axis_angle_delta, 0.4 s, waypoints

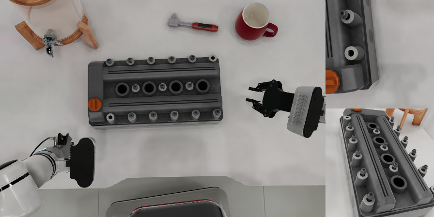R 339 -235 133, 40 57 -72, 91 -31 26, 22. L 258 241 97, 27 -2 -96, -95 15 -27, 12. Camera 160 12 972, 20 -2 -98, -10 -99 0

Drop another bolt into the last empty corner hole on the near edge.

right position: 2.8 -6.8 -2.6; rotation: -0.75 -0.07 0.66 27.0; gripper: 2.3
left position: 2.9 -4.9 3.1; rotation: -0.80 -0.12 0.59 26.4; gripper: 0.0
